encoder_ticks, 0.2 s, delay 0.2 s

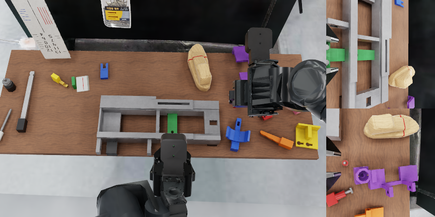R joints -64 -40 81 -78 -119 40 -49, 537 -195 170, 35 2 -94, 4 -100 -1, 26. L joints -11 13 -57 -103 54 25 72, 398 -34 141, 76 2 -66, 3 -100 0, 40. Camera 144 -27 936, 42 2 -91, 5 -100 0
1319,1596,2973,1155,689,2508,1485,26,1924,2193,1402,874,2664,2337,2866,40

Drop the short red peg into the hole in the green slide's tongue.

1323,1609,2979,1178,704,2504,1502,26,1924,2193,1402,874,2664,2337,2866,0
